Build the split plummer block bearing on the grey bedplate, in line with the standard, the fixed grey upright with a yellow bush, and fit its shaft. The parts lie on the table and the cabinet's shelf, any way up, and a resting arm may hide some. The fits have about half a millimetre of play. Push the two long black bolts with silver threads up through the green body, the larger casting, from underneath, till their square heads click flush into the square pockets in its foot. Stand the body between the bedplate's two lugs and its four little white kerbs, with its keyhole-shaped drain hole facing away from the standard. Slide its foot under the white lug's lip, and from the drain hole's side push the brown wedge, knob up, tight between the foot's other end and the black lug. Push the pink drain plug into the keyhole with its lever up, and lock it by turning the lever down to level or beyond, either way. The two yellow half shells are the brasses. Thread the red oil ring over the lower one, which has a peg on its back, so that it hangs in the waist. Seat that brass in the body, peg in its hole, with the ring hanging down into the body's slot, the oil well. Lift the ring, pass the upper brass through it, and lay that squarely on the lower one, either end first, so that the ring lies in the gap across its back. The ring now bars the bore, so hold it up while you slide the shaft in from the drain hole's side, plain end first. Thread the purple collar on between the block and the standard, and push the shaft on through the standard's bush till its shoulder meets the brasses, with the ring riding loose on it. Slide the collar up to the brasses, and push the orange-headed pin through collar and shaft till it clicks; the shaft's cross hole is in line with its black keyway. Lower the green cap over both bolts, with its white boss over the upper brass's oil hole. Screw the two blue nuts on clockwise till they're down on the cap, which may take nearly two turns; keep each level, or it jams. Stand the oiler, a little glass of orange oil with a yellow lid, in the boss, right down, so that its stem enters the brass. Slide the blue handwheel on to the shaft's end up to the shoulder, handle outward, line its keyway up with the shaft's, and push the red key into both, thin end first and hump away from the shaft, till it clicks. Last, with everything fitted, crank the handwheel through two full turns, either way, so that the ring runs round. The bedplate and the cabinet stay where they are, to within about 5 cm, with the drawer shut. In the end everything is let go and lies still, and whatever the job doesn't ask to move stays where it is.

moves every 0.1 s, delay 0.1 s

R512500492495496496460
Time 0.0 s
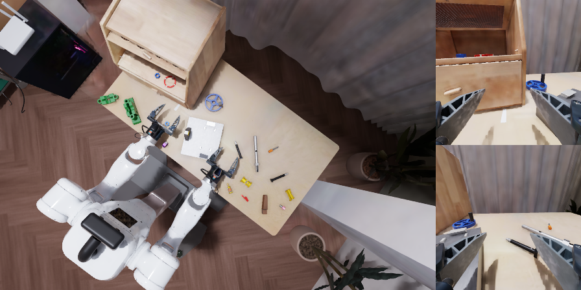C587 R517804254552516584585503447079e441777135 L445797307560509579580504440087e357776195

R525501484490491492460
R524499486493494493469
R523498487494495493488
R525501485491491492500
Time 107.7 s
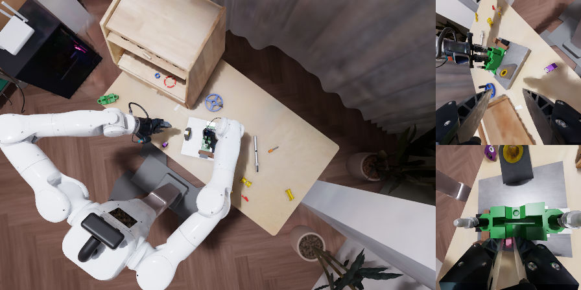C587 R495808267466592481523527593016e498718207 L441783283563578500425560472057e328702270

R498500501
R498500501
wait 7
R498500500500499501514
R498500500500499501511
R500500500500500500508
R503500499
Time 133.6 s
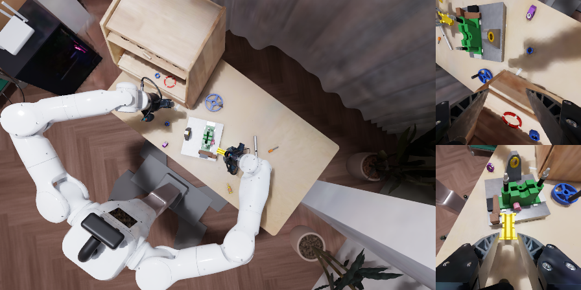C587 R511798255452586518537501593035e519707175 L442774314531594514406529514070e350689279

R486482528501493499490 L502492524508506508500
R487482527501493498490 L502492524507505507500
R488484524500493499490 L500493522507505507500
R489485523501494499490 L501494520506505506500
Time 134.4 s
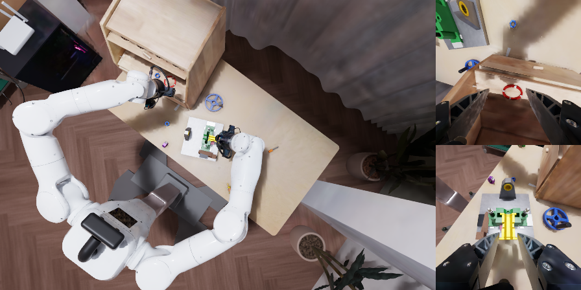C587 R503789270452587511523500597035e513706190 L443768329517595528406508532070e363685280

R500498501 L499498509503503504500
R500498501 L500499508502502503500
L500498508502502502500
L499499507502502503500
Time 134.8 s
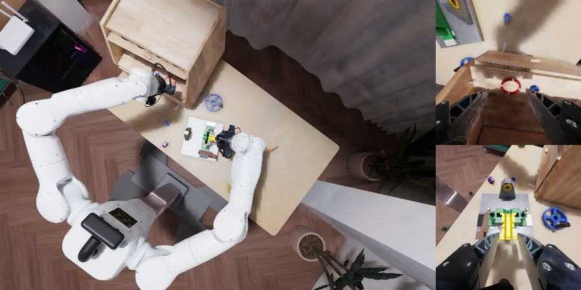C587 R503789270452587512523500597035e513705190 L443767332515594530407503535070e365685280

L500499507503502503500
Re498495504 L500499505
Re498495504
R502501499
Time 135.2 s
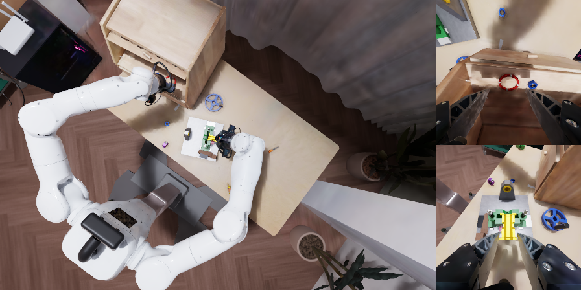C587 R503788270452587512522499597035e513705190 L443767334513594532407500537070e366684280

hold
hold
hold
hold
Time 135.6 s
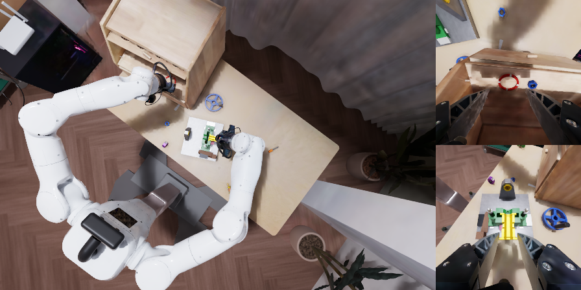C587 R503788270452587511523500597035e513704190 L443767334513594532407500537070e366684280

hold
hold
L502510503
L503518506499499500500
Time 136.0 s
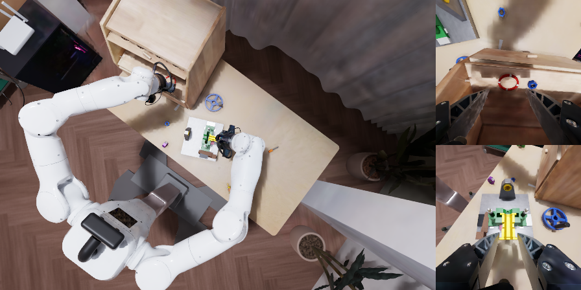C587 R503788270452587512523500597035e513704190 L444769335513594532407500537070e368686281

L502518505
L502513506
L502510505
L501509504
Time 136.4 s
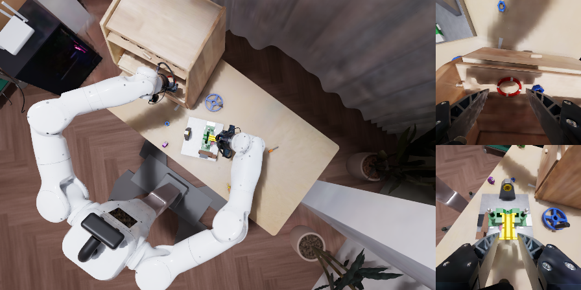C587 R503788270452587512523500597035e513704190 L444775337512594531407500537070e370688281

L501507503
L501504501
L501504502
L501505503
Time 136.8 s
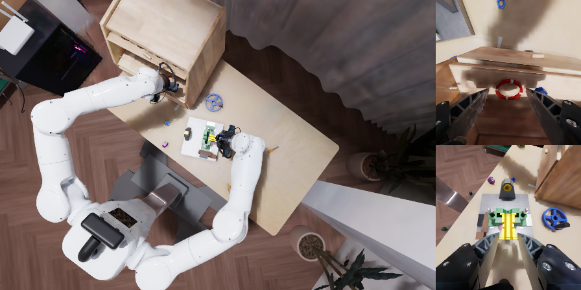C587 R503788270452587512523500597035e513704190 L445777337512594531407500537070e371689282

L500506503
L501505502
L501503501
hold
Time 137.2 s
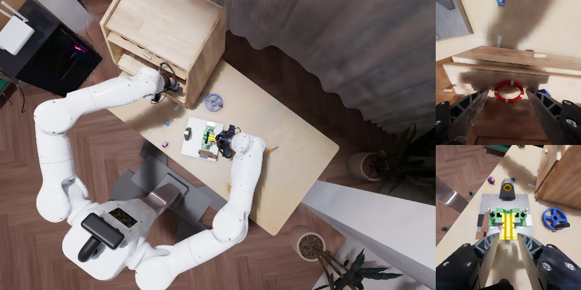C587 R503788270452587512523500597035e513704190 L445779338512594531407500536070e372690282

hold
hold
L500499500500499500460
L500500500500499500460
L500500500500500500460
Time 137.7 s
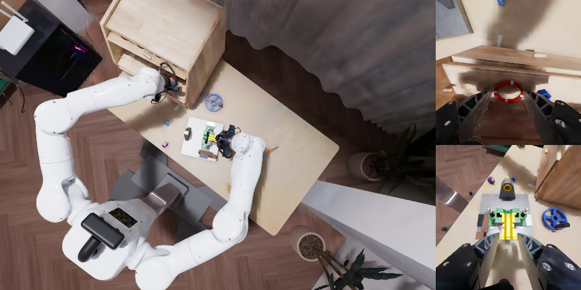C587 R503788270452587512523500597035e513704190 L445779338512594531407500536056e372690282

L500500500500500500460
L500500500500500500460
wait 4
L497492490498498499490
L495483480495496498490
